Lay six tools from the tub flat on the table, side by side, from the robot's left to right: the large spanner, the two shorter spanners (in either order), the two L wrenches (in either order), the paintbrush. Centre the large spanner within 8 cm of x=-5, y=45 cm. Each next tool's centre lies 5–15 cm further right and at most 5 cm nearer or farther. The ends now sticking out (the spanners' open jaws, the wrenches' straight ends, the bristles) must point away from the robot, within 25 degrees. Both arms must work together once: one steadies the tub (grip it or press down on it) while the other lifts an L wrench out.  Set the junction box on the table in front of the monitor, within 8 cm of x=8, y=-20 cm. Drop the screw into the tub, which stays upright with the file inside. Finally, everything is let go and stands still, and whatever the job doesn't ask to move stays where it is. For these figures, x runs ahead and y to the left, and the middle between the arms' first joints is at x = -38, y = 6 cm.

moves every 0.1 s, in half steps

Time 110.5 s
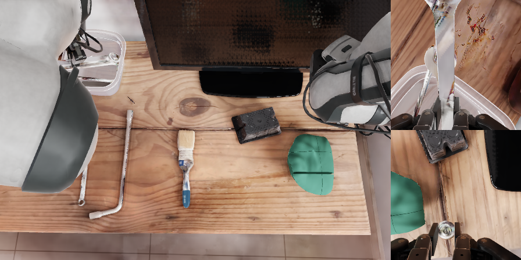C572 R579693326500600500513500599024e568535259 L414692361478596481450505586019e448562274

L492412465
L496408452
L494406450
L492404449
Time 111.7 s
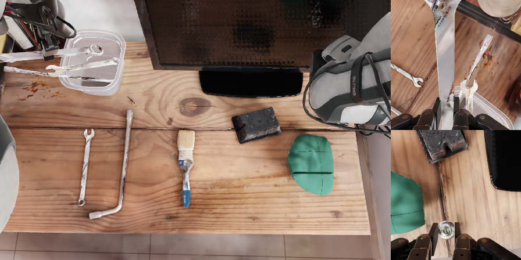C572 R579693326500600500513500599024e568535259 L412664348478595480450506586019e443540258

hold
hold
hold
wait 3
L492504485497514496490
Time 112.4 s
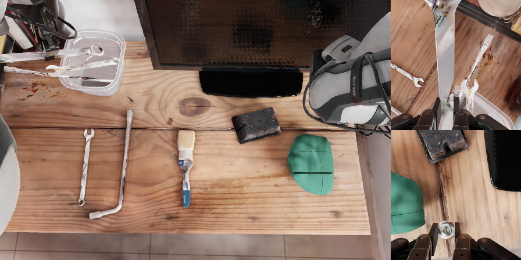C572 R579693326500600500513500599024e568535259 L412664348477595480452507587019e443539257

L485508470494530491490
L483510458496536487490
L483508460496536488490
L486508462496534488490
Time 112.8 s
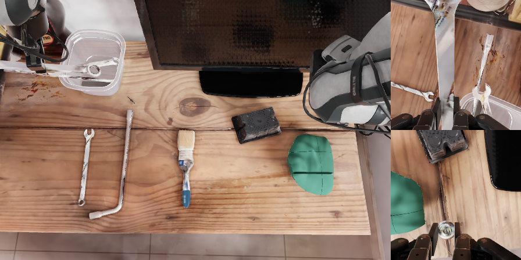C572 R579693326500600500513500599024e568535259 L408666340480596482477513596019e438534254

L488510463496534488490
L486510464496536488490
L486510462496536488490
L486510464496534488490
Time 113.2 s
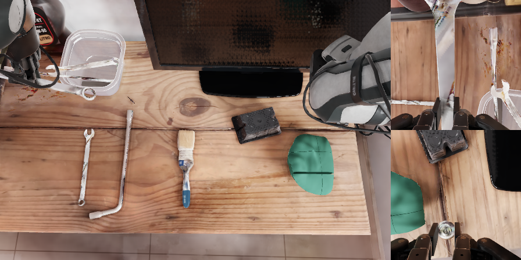C572 R579693326500600500513500599024e568535259 L405668332483597484504517598019e432530250

L484508464496534488490
L484510464496536488490
L488512463496536488490
L486516464496534488490
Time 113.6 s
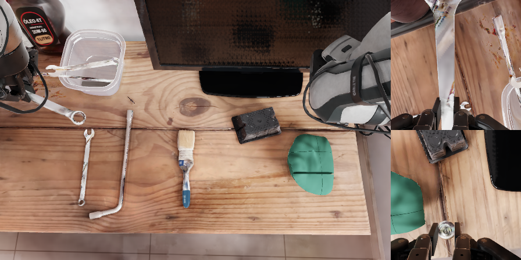C572 R579693326500600500513500599024e568535259 L402670324487598484532519593019e426527247

L486518464496534488490
L484522466496534488490
L486526466496534488490
L487530468496536487490
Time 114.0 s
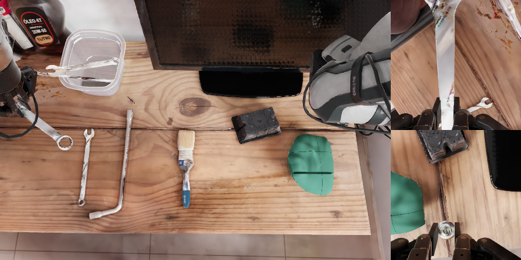C572 R579693326500600500513500599024e568535259 L398675317490598484557519580019e422526246

L489532467496536487490
L487536468496534488490
L487540468496534488490
L487546470496534488490
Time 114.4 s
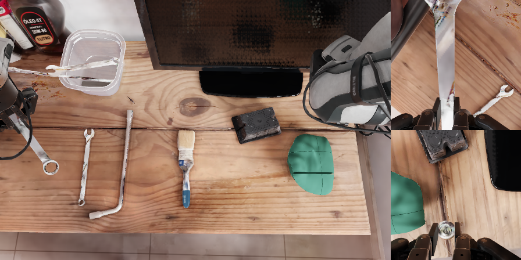C572 R579693326500600500513500599024e568535259 L395683309494598482578516561019e421527249

L485548470496534488490
L485550470496534488490
L487552470496534487490
L485554472496534488490
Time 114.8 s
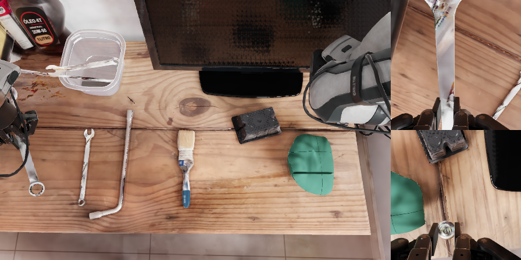C572 R579693326500600500513500599024e568535259 L391693303497598479592511538019e419531256

L487556472496534488490
L487556472496534488490
L487554470496534488490
L485550472496532488490
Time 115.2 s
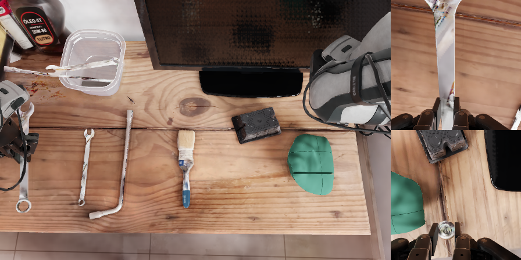C572 R579693326500600500513500599024e568535259 L388703297498597477599505515019e416537264

L490544477496526490490
L492534485497520492490
L497528494499510496490
L502526500
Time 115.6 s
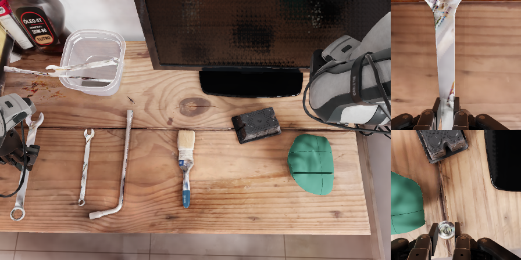C572 R579693326500600500513500599024e568535259 L386711293499597475600501500019e412542270

L502524502
L500520502
L500514502
L502510500
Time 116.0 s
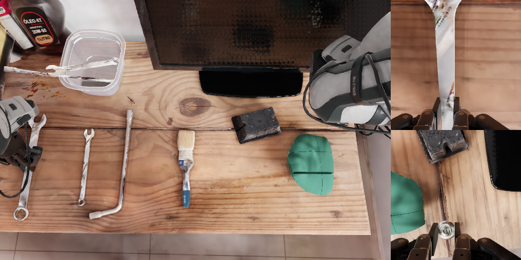C572 R579693326500600500513500599024e568535259 L386715293499597475600501500019e411545273

L502512500
L502514502
L500514500
L500508500
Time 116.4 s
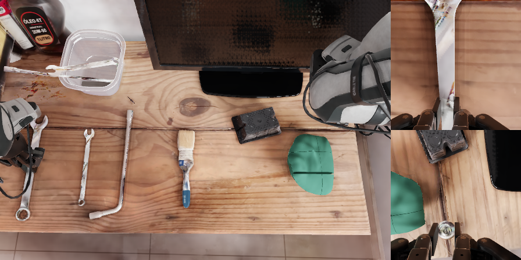C572 R579693326500600500513500599024e568535259 L386717293499597475600501500019e411547274

hold
L502500502500500498516
L504500499500500498516
L502500498500500500516
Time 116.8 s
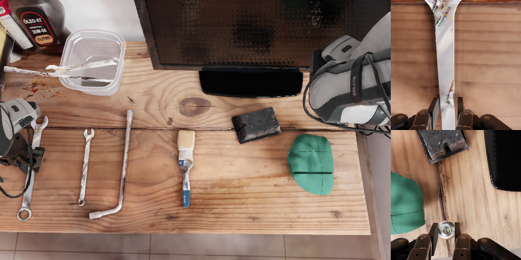C572 R579693326500600500513500599024e568535259 L386717293500597475600500500027e410547274

L502500500500500500507
hold
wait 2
L501456504500498500500
L502410510
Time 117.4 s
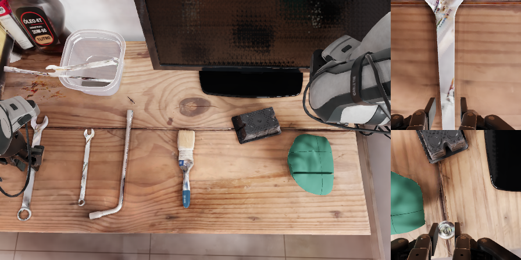C572 R579693326500600500513500599024e568535259 L387713294500597475600500500035e411545272

L507402521503486504500
L510434525503474508500
L509472531504468512500
L512474537506466511500
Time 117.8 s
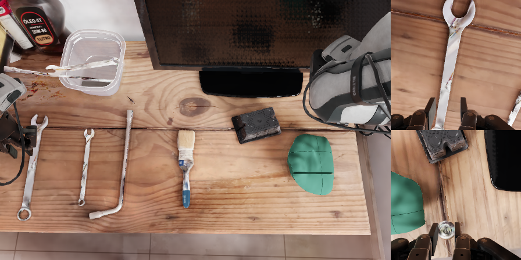C572 R579693326500600500513500599024e568535259 L389700299500598478598504518035e415535262

L515466540506464509500
L514466536506464509500
L512470539506464511500
L514470536506464511500
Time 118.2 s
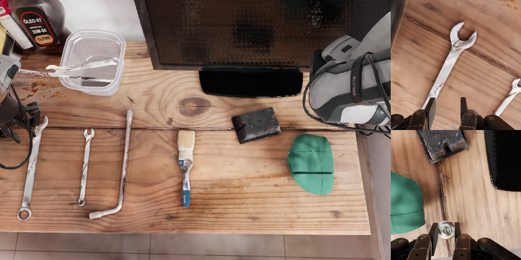C572 R579693326500600500513500599024e568535259 L393693309498599484588510547035e419532257

L512468537506464511500
L512466539506464511500
L512468537504466512500
L512470537504464512500
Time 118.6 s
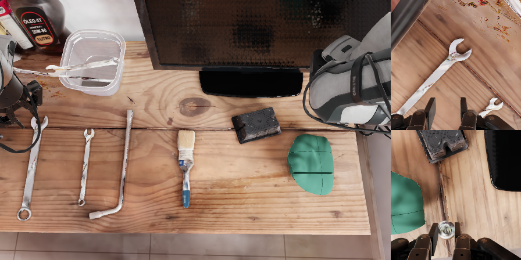C572 R579693326500600500513500599024e568535259 L396686318494599487570513570035e423530254

L510470539506464511500
L512470537506464511500
L514474536506464511500
L517478540506466511500
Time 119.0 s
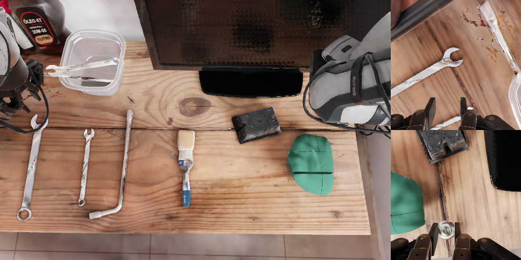C572 R579693326500600500513500599024e568535259 L399680326491599491547513587035e426530253

L515484542506466511500
L515490542506464511500
L519492543506464511500
L521496543504464512500
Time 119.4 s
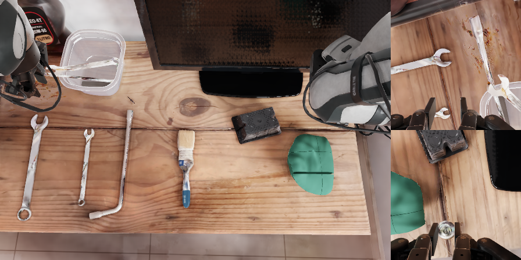C572 R579693326500600500513500599024e568535259 L403678334487599492525511596035e431532254

L524500547504464512500
L524504549506464511500
L526508546506464511500
L526512546506464511500
